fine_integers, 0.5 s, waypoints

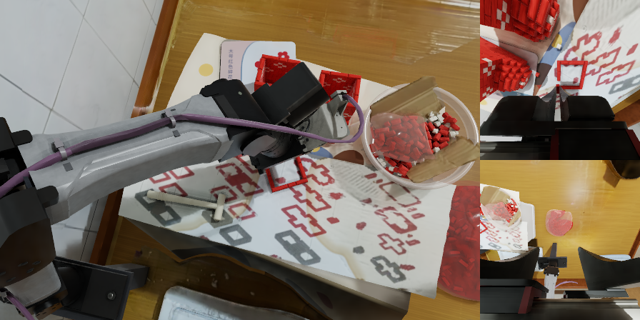R 272 -451 320, 47 -3 -88, -1 -100 2, 87. L 295 78 35, 16 -28 -95, -89 -46 -1, 6. Camera 132 49 639, 23 14 -96, 19 -98 -9
27244,-45113,32020,30211,-115,7631,8700,29493,7753,3496,25126,-15401,4257,616

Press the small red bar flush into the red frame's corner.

27246,-45112,32035,30209,-119,7641,8700,29022,8309,420,25438,-15534,3167,0
